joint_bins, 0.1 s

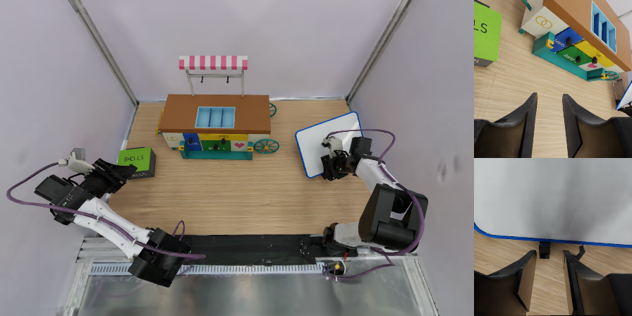R joints -18 81 44 -28 -20 -38, 285 -357 46, 48 21 -85, 42 -91 1, 33. L joints 62 52 52 -54 64 6, 211 378 244, 92 -20 -34, 9 -74 66, 28. Camera -116 13 863, 51 2 -86, -1 -100 -2

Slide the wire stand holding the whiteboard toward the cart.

129 129 127 131 128 128 100 128 128 128 128 128 128 82
